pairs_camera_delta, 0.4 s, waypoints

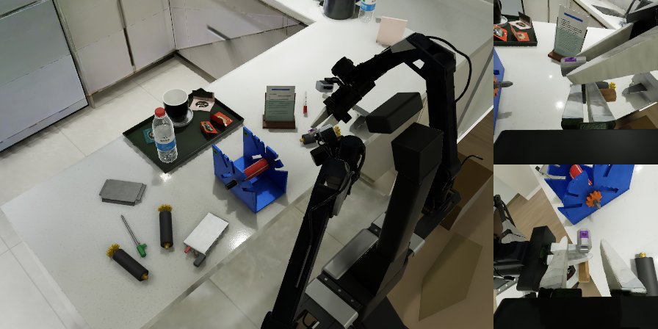R 209 -105 1393, -71 68 17, -24 -47 85, 42. L 220 -81 1404, -31 -59 75, 89 -45 1, 6. Camera 1148, 0 -66 -75

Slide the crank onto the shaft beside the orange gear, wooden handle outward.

R: position x=-6 y=+6 z=+1 rotation rx=+0.1 ry=-0.1 rz=-0.1 grip=-1 | L: position x=+0 y=+0 z=+0 rotation rx=+0.0 ry=+0.0 rz=-0.1 grip=-6
